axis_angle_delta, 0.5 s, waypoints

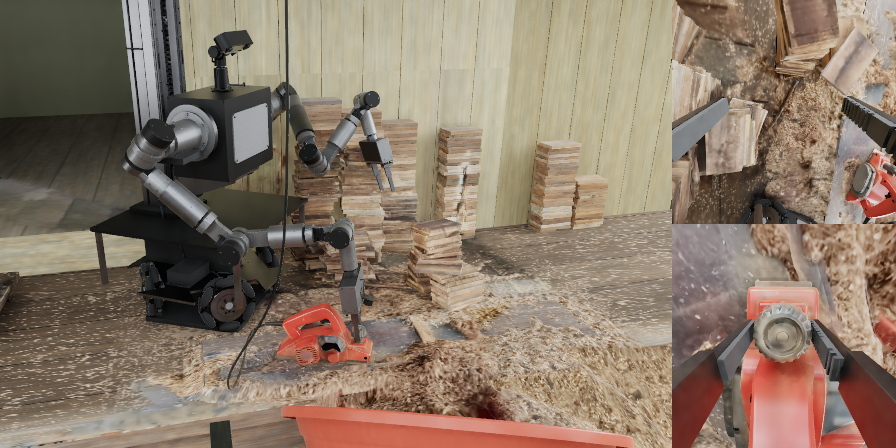R 485 -178 85, 14 2 -99, 20 -98 1, 44. L 396 400 329, 32 0 -95, 63 -75 21, 92. Camera 942 -1615 951, -32 88 -34, 94 34 0

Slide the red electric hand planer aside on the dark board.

right position: -1.7 2.6 0.1; rotation: -0.10 0.25 0.96 7.4; gripper: 0.0
left position: 0.0 0.0 0.0; rotation: -0.69 0.11 0.72 0.1
